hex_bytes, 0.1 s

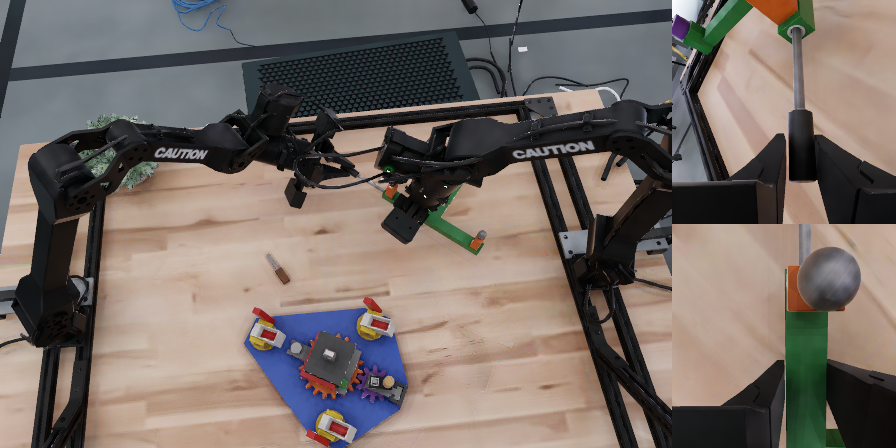R 120 817 404, -20 97 16, 58 -2 82, 20. L 5 815 481, 85 52 2, -42 71 -57, 13. Camera 884, -1 91 41, 100 2 0

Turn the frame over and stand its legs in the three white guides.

800800800800800800E6B80E7FE813800800800FFF
